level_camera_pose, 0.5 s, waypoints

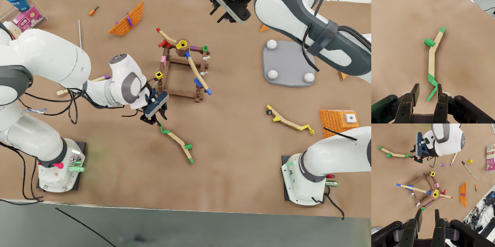R 106 644 586, -35 92 19, -73 -39 55, 27. L -87 1113 429, 38 87 -33, -63 -2 -77, 36. Camera 1205, 2 94 35, 100 -2 0
R526661397465592519427461555027 L478778357538587467437498423036

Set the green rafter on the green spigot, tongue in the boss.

R523659396466590525425457551027 L482782354539586468437500422036
